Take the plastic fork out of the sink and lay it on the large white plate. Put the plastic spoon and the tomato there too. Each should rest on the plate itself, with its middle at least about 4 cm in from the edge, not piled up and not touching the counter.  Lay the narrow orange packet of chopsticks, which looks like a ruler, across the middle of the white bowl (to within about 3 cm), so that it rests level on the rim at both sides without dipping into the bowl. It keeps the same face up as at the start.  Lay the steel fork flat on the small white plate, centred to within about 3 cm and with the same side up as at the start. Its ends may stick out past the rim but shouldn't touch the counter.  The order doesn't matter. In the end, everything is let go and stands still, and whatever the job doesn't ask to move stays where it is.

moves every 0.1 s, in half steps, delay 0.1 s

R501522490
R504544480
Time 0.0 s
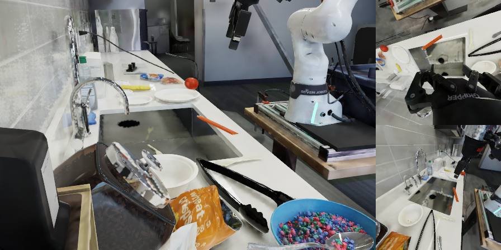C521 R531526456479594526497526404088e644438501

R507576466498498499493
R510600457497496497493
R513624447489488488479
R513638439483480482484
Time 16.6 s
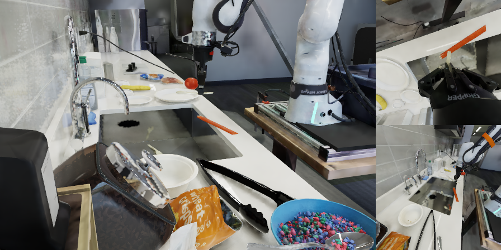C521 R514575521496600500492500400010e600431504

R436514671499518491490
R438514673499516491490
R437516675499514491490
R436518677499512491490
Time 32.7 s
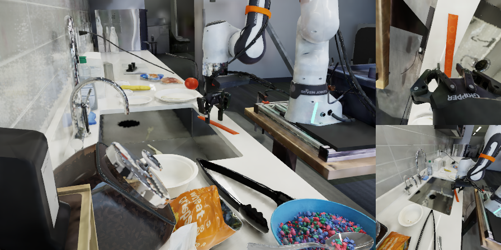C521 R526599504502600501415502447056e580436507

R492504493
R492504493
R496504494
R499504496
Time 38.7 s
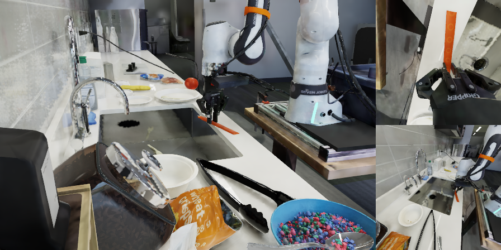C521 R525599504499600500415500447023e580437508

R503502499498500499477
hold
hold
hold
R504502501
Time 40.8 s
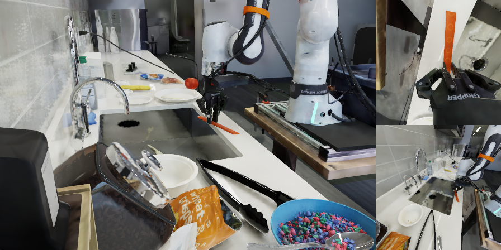C521 R525599504500600499415499447023e581436507

R498400493
R488364479506500502490
R479342466507500504490
R464354423506502506490
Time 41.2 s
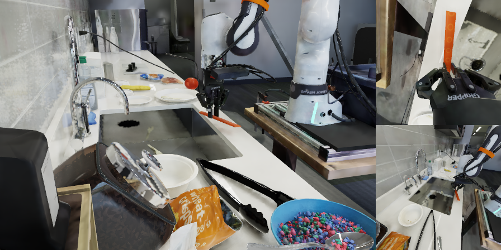C521 R525591502503600497415501448023e590433503

R452374383506504508490
R445414352504508506490
R440444335503510503490
R435466332502512501490
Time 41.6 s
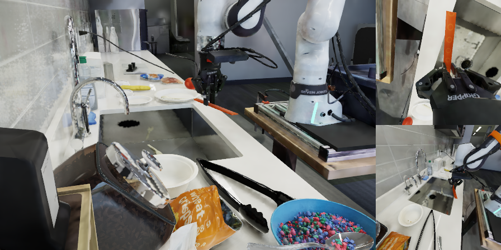C521 R519576486500600499414500448023e604432496

R430478332502512501490
R426486333503514499490
R423488330501514498490
R421490329501514498490
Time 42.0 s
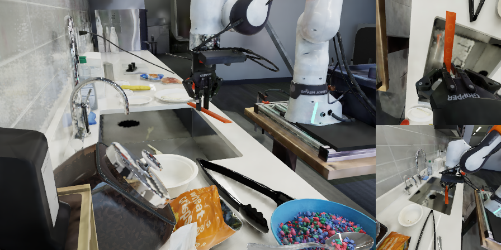C521 R512574462499600500412499452023e596433494

R419490329501514498490
R419490329501514498490
R419490327503514499490
R419490329504512499490
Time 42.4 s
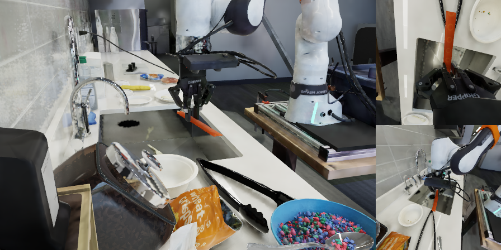C521 R503574438500600498410499457023e579438495

R416492330506512502490
R417494341506510502490
R418498350506510502490
R424508372508508502490
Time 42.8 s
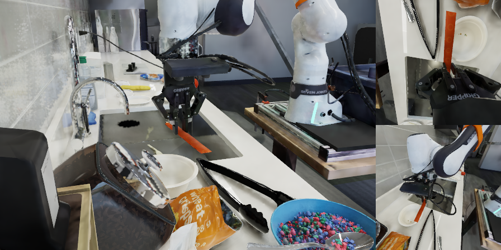C521 R496574413502600497408500460023e564447490

R429516389507506504490
R442530425508504507490
R455538452508504507490
R466534476510504507490
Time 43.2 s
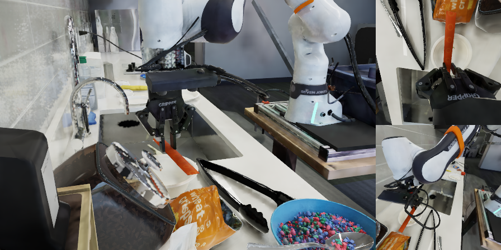C521 R489578398503600496408502461023e554457483

R472524489510504507490
R475510492510504509490
R477500493507504511490
R477494493507504511490
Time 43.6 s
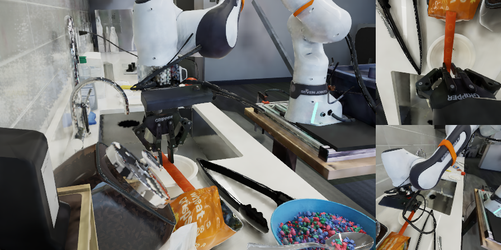C521 R488585397505600497408503461023e550462481

R479494493507504511490
R479496493507502511490
R480498496507502511490
R480498496507502511490
R480498496507502511490
R480498496507502511490
R480498496507502511490
R485496495506502508490
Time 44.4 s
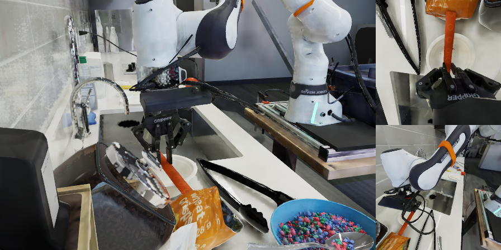C521 R487585396503600498408502462023e550463480

R489496494504502506490
R494494498
R496494501
R499496502
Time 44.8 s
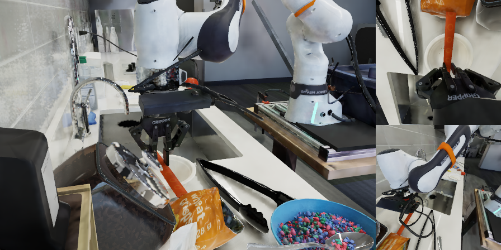C521 R486586395500600500407500462023e550463479

R501496503
R503496503
R503496503
R504496501
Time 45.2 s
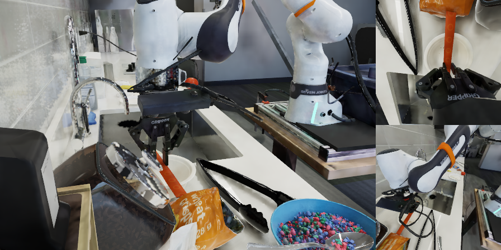C521 R485586396500600500407500463023e550464478

R504496501
R504496501
R504496499
R504496499
R501496504
R499494508
R498494512
R498494514
R498494514
R498494514
R498496512
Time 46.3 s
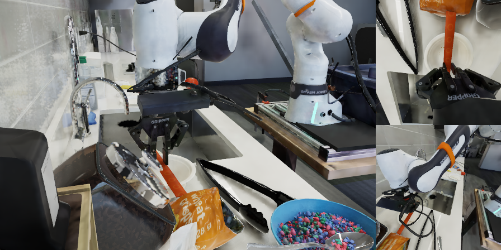C521 R485585396500600501407500463023e550463479

R498496512
R499496510
R501496509
R504498506
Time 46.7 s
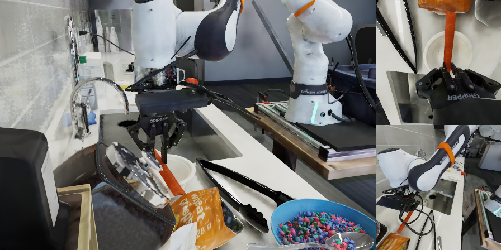C521 R484585397500600501407500463023e550463479

R508498502
R506498500
R505500497
R503500497
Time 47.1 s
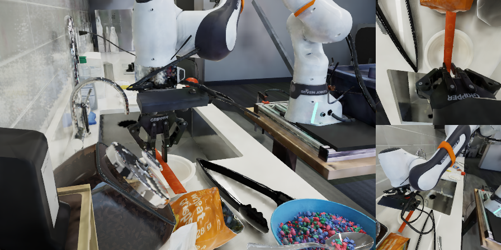C521 R485585398500600501407500463023e550463479

hold
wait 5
R499500496
hold
R499500496498500499522
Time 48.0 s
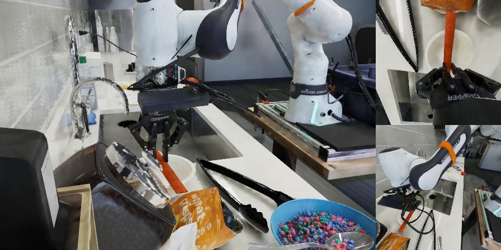C521 R485585398500600501407501462023e550462480

R499500497497500501522
R499500497497500501522
R500500500500500500513
hold
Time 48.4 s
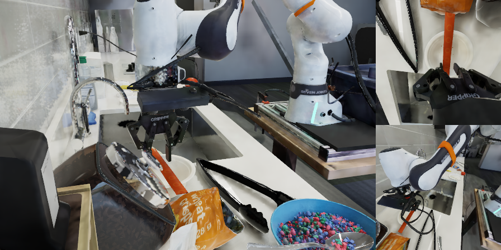C521 R485585397500600500407500463043e550462480

hold
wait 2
R506474500
R511450499
R545436489
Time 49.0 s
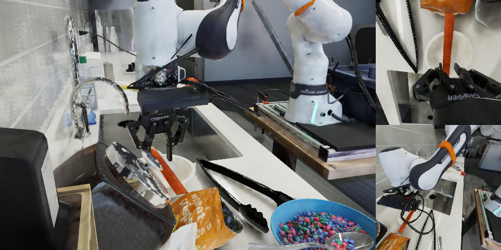C521 R485584397500600499407500463044e551462480

R580432486502496501500
R623448479504490499500
R651466475506488500500
R664482473506486502495
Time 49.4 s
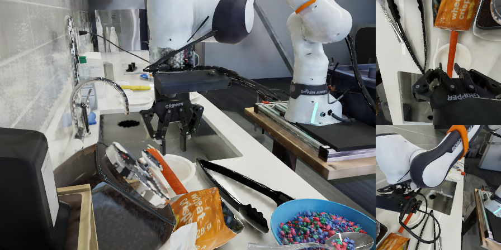C521 R496576392501600498409500459044e557456480

R665490469505484504495
R662494466503482505495
R658496465501482504500
R655502464501484504500
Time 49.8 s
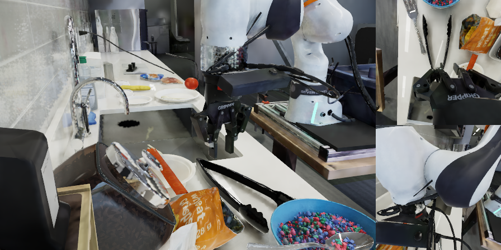C521 R522575386502600500414502449038e565449478

R651510461498484506500
R637522460498488506500
R624532462498492506500
R595538468498496506500
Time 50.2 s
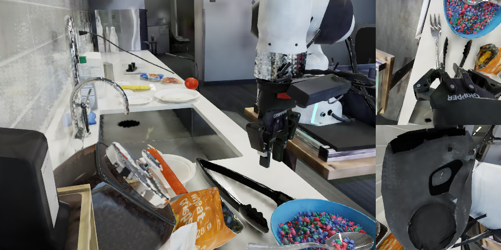C521 R547578380503600501420503440037e572447475

R571542470498500508500
R535532476498502508500
R509522480498502508500
R492514480498502506500
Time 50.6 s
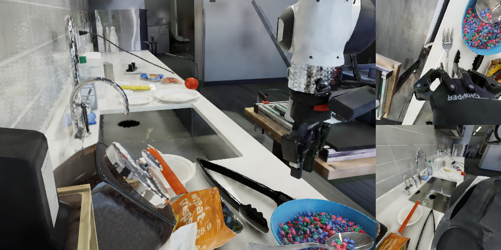C521 R560582378502600501421503439037e574447472

R483508480498502506500
R485506481498502506500
R486506479496502505500
R490504480
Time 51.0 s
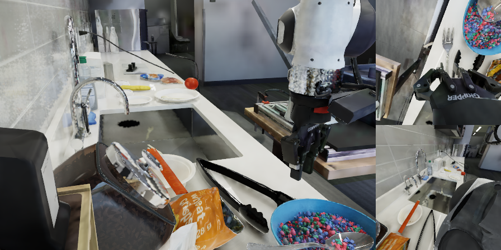C521 R559583378501600501420502439037e574447471

R493504483
R495502488
R498502493
hold
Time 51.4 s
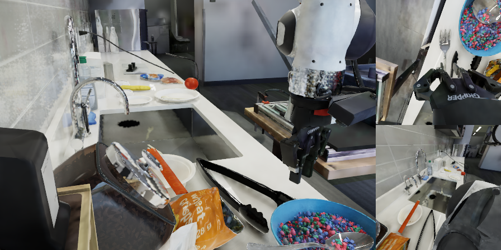C521 R558584376500600500420500440037e573448470

hold
hold
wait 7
R504514501502496501495
R508532501502492501495
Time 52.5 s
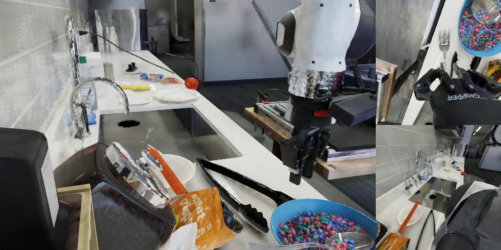C521 R558584376500600500420500440037e573449470

R510552501502490501492
R509568499500490500500
R508568496499494497494
R506564496
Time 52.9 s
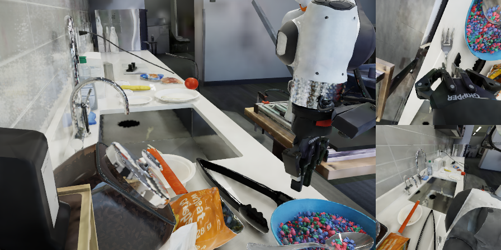C521 R559590376499600501423500436027e571451468

R502548494
R501532492
R499518489
R499510489
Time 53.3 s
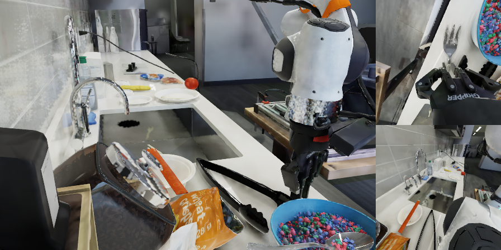C521 R560597377500600501424501435025e569454465

R499508489
R499508491
R499508491
R501508492
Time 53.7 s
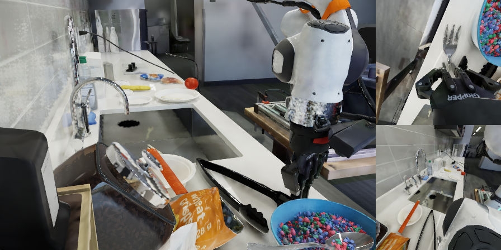C521 R560597377500600501424500435025e568455464

R501508492498500499475
R501508492498500499475
R501506492498500499479
R500506494500500500489
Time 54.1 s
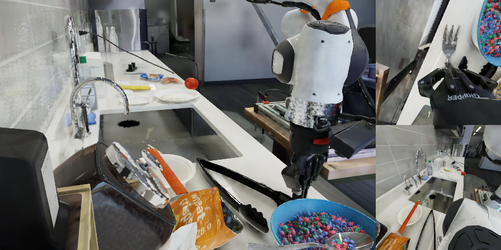C521 R560597377500600500424500435010e568455464

R499506496500500500491
R501506498500500500491
R502506501500500500491
R501506503
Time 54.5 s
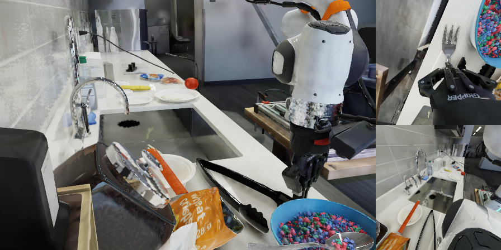C521 R559597376499600500424499435009e568455464

R501506503
R501506503
R501506503
R501506503
R501506503
R501506503
R501506503
R501506503
R501506503
R501506503
R501506503
R501506503
R501506503
R501506503
R501506503
R501506503
R496488511
R492470518
R485440533
R476412547
R464384579
R455368607502496501491
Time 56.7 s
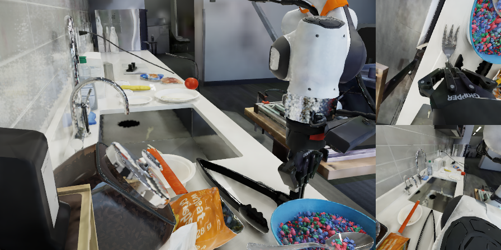C521 R557594376500600498423499436009e569453467

R441384645506492502491
R431410673508490502491
R428442691509490505491
R428464697507488504491
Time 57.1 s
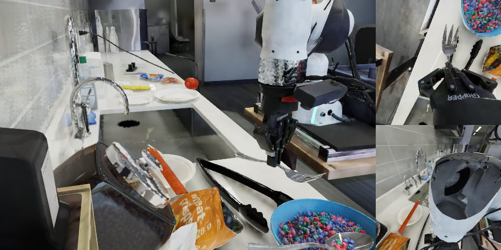C521 R546581391501600497425499434009e576443479

R430474692505488504491
R430478683503488503491
R429480679503486505491
R426480676503486505491
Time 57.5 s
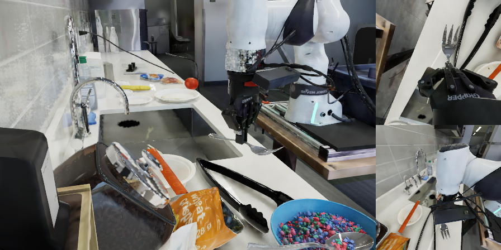C521 R533579416502600499428501431009e584437488

R424480675503486505491
R425480673501486504491
R426482671501484504491
R427482668501484504491
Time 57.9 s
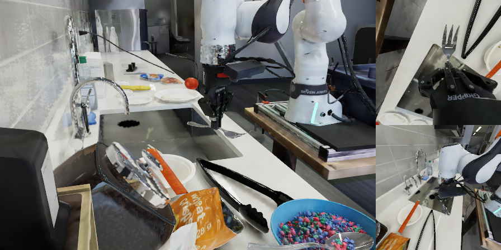C521 R519579440501600500432501426009e587435493

R427484666501484503491
R429484662501484503491
R427484659499484502491
R422482656499484502491
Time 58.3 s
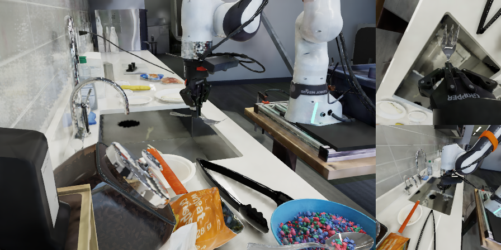C521 R507579465500600500438500422009e586435498

R419484653499484502491
R416488649500482500491
R414492649501482498491
R413494651499482496491
